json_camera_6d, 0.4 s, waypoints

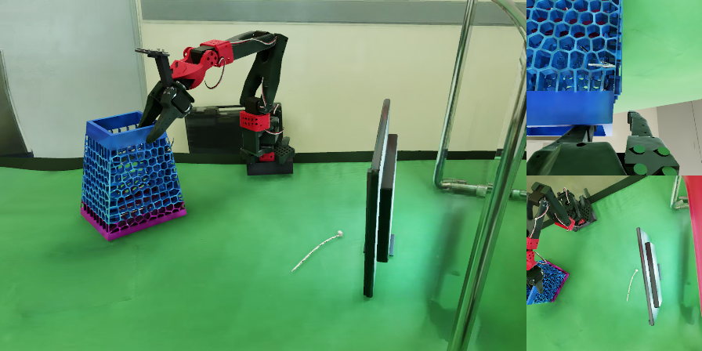R -179 -64 711, -54 82 -19, 67 28 -68, 25. Camera 383, -7 -91 -41
{"arm": {"position": [-0.179, -0.064, 0.711], "rotation": [0.504, 0.500, 0.704, 0.674, 0.283, -0.683], "gripper": 0.025}}

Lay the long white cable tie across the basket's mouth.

{"arm": {"position": [-0.175, -0.091, 0.697], "rotation": [0.519, 0.486, 0.703, 0.666, 0.286, -0.689], "gripper": 0.026}}
